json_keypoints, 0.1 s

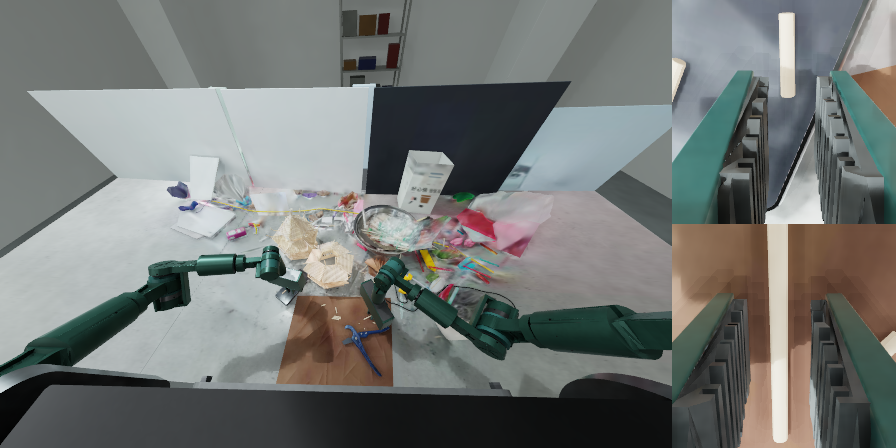R 306 -108 18, 0 0 -100, -91 -41 0, 16. L 395 236 50, 0 0 -100, -26 -96 0, 13. Base. Camera 59 0 844, 67 5 -74, 2 -100 -4
{"right": {"points": [305.9, -108.3, 138.3, 322.2, -100.3, 18.3, 289.3, -115.2, 18.3]}, "left": {"points": [394.3, 236.6, 169.8, 390.5, 220.7, 49.8, 399.1, 252.3, 49.8]}, "base": [0.0, 0.0, 0.000]}

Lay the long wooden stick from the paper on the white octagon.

{"right": {"points": [306.1, -108.2, 137.9, 322.4, -100.2, 17.9, 289.2, -115.3, 17.9]}, "left": {"points": [394.7, 236.5, 173.1, 391.1, 220.9, 53.1, 399.5, 251.9, 53.1]}}
